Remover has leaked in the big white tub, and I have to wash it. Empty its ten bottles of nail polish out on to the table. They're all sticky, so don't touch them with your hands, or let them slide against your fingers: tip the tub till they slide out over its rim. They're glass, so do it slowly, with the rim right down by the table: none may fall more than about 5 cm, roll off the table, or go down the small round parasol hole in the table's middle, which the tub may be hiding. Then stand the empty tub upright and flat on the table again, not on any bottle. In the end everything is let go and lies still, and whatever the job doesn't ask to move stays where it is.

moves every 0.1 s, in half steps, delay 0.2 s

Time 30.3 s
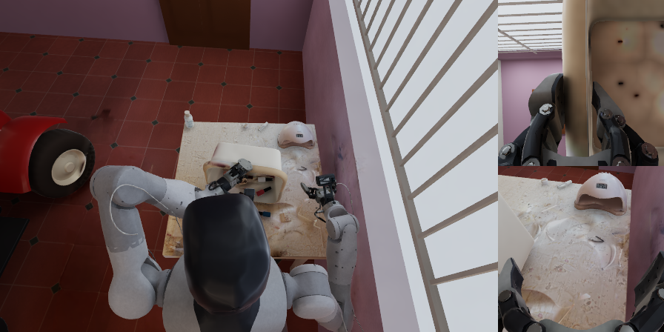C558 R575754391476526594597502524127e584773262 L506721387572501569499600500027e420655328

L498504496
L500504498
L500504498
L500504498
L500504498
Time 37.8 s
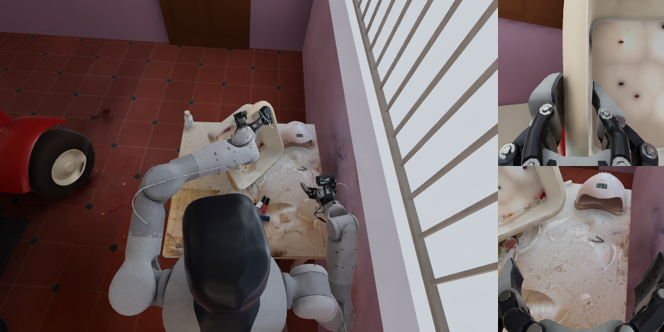C558 R575754391476526594597502524127e584773262 L496717446494538593536587467027e437681343

L383528516485458467490
L388544500485462465490
L393548489487466465490e438490499
L404562478489472467490e427488494
L406562478494476472490
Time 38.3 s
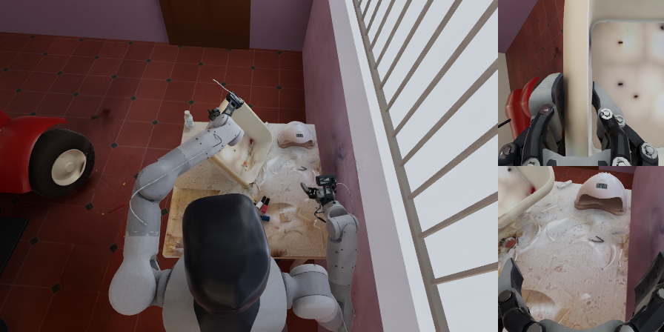C558 R575754391476526594597502524127e584773262 L466727451476560576574562475027e430683343

L414576480493480470490
L428584480493486468490
L441588487493492468490e433522488
L445588495495496470490e445522487
L448584503498498476490
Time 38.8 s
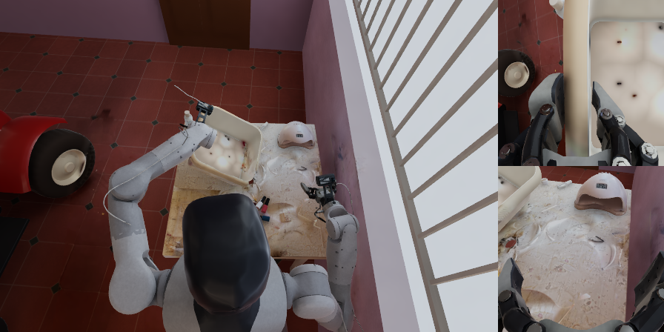C558 R575754391476526594597502524127e584773262 L444745447481571568592536487027e410687342

L452586502496498474490
L464582501496500474490
L468580501496500476490e484520495
L470570501496500478490e496504498
L468558503497500484490
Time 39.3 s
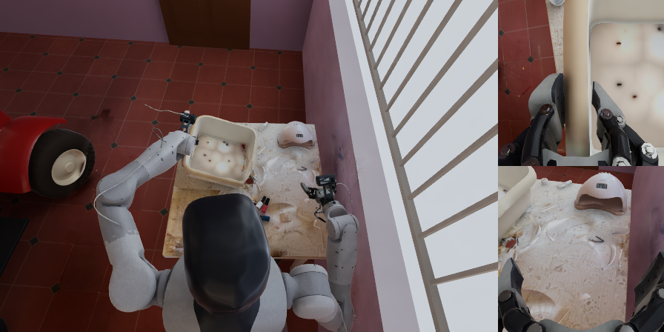C558 R575754391476526594597502524127e584773262 L434763447497575566598515487027e399694339

L472546502497500488490
L476542500497498488490
L482536500497500490490
L484532501499500492490
L490518501
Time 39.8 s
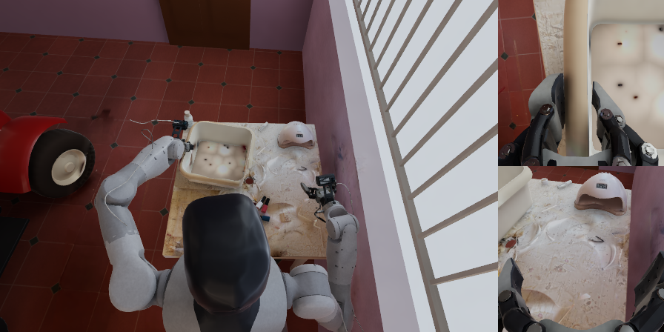C558 R575754391476526594597502524127e584773262 L428777448511577563599496487027e398696339

L494508501
L498506498
L498506498
L498506498
L498506498
L498506498
L498504498
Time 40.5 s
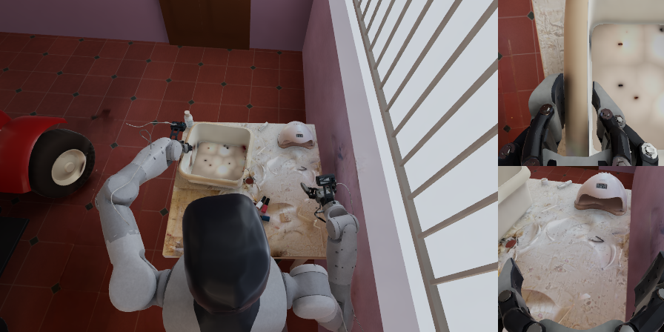C558 R575754391476526594597502524127e584773262 L427779448513576563599493487027e399696340

L498504498498500500536
L498506498498500500536
L500504498498500500531
L504500500500500500511
hold
hold
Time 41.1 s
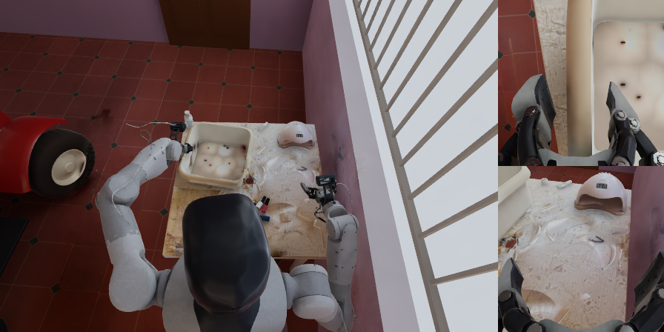C558 R575754391476526594597502524127e584773262 L427780448513577563599494487061e399695340

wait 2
L497460492
L495420484
L487398471
L484400455e458416456
L489444467e477446472
L493480491
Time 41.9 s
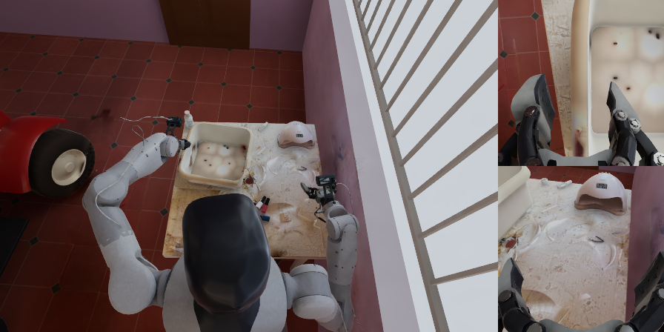C558 R575754391476526594597502524127e584773262 L425765443513577563599493488061e394687336

L498502496
hold
hold
hold
hold
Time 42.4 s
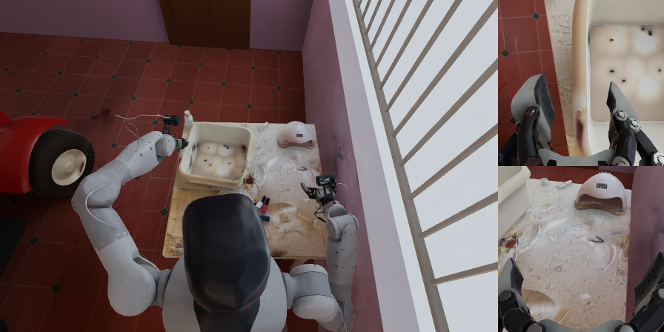C558 R575754391476526594597502524127e584773262 L425760441513576563599494487061e392681332

hold
hold
hold
hold
hold
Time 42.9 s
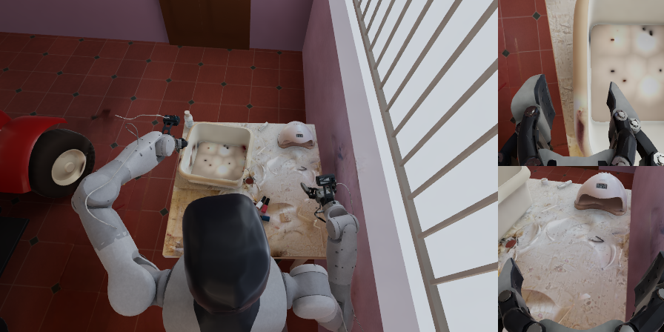C558 R575754391476526594597502524127e584773262 L425760441513577563599494487061e392681332

hold
hold
hold
hold
hold
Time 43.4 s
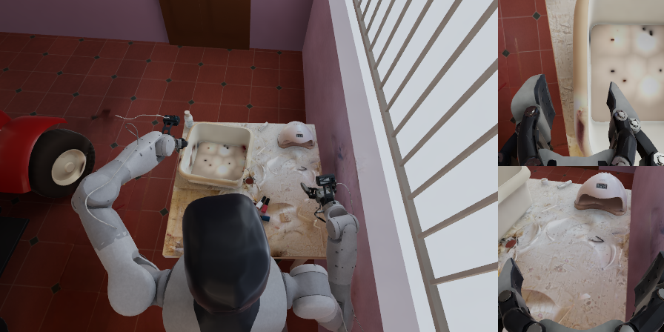C558 R575754391476526594597502524127e584773262 L424760441513577563599494487061e392681332

done
